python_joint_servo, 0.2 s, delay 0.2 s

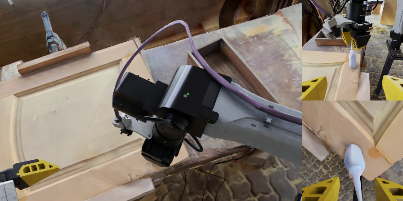R joints 46 104 105 -81 -2 -1, 252 -161 198, 9 15 -98, 74 -67 -4, 38. L joints -51 81 61 5 29 8, 216 37 290, 16 -96 -23, -99 -16 0, 63. Camera 102 -116 703, 46 -11 -88, -33 -94 -6
right.servo_j([0.799, 1.818, 1.830, -1.413, -0.043, -0.026])
right.gripper.move(0.038)
left.servo_j([-0.885, 1.416, 1.067, 0.079, 0.504, 0.133])
left.gripper.move(0.063)

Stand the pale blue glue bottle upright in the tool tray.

right.servo_j([0.796, 1.835, 1.790, -1.374, -0.064, -0.035])
left.gripper.move(0.064)
